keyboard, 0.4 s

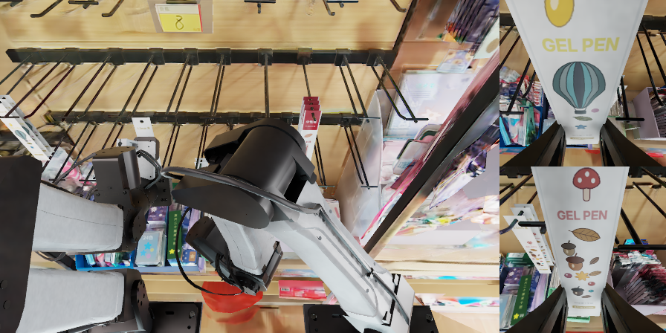R -33 610 346, 0 43 90, 100 -1 1, 32. L -207 514 373, -3 59 81, 100 0 4, 32. Camera 1051, -1 79 61, 100 1 0

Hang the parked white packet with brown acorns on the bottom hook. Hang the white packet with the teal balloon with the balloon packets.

R> a7 f41 s1 i1 x32 L> a45 f1 w5 i2 x32
